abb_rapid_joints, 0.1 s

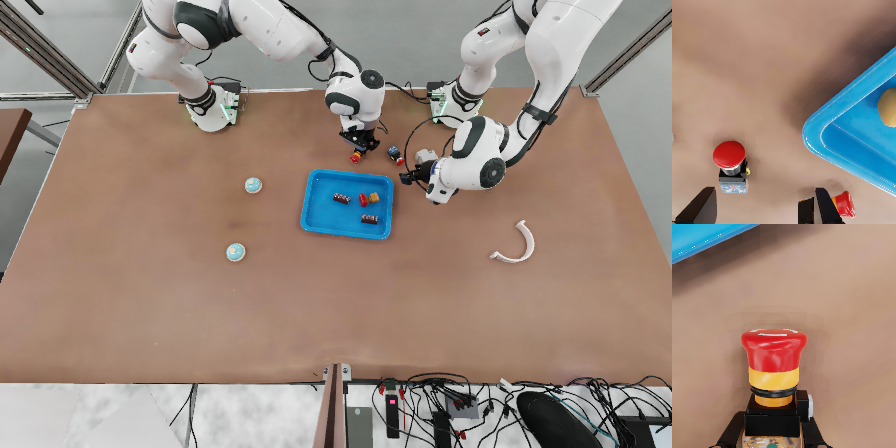R joints 60 42 15 -97 -11 136 111, 173 118 34, -5 0 -100, -51 -86 3, 36. L joints 28 16 -51 -135 -19 122 -42, 336 275 128, -49 -29 -82, 52 -86 -1, 65. Camera 816 24 948, -33 -1 -94, 0 100 -1
T_ROB_R: MoveAbsJ [60.2,42.0,15.4,-97.3,-10.9,136.4,110.9], vmax, fine, tool0;
T_ROB_R: g_MoveTo 35.8;
T_ROB_L: MoveAbsJ [27.6,15.7,-51.2,-134.9,-18.7,121.9,-41.8], vmax, fine, tool0;
T_ROB_L: g_MoveTo 65.4;

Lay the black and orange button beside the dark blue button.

T_ROB_R: MoveAbsJ [62.2,43.3,13.3,-96.6,-13.7,138.2,112.4], vmax, fine, tool0;
T_ROB_R: g_MoveTo 0.0;
T_ROB_L: g_MoveTo 65.1;
